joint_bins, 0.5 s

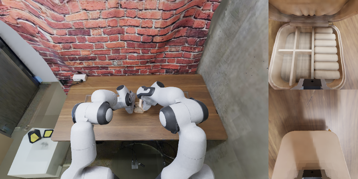R joints 4 27 10 -118 37 148 126, 583 -75 116, 4 41 -91, -99 16 3, 0. L joints 0 43 -20 -107 -17 148 145, 591 11 40, -7 -37 -93, -99 17 1, 0. Camera -73 -9 1140, 62 1 -79, -2 -100 -3

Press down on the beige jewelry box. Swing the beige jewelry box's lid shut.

134 136 129 134 128 133 132 0 139 111 125 121 128 115 131 131
